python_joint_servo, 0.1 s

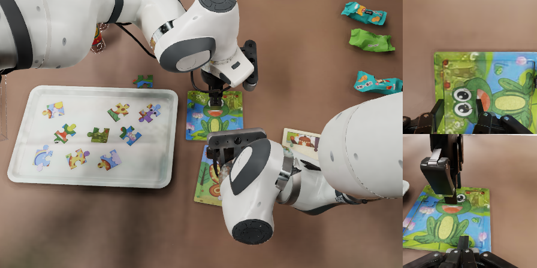R joints 64 33 -3 -124 -104 139 149, 393 -57 19, 78 9 -62, 11 -99 0, 0. L joints -26 58 -31 -75 32 124 26, 504 -18 21, -1 -1 -100, -100 -3 1, 46. Camera 8 -14 861, 42 3 -91, 4 -100 -1
right.servo_j([1.115, 0.567, -0.060, -2.165, -1.817, 2.432, 2.600])
right.gripper.move(0.000)
left.servo_j([-0.452, 1.017, -0.546, -1.301, 0.555, 2.170, 0.461])
left.gripper.move(0.046)

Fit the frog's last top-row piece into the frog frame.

right.servo_j([1.105, 0.603, -0.057, -2.145, -1.813, 2.456, 2.600])
left.servo_j([-0.319, 0.822, -0.591, -1.596, 0.549, 2.250, 0.447])
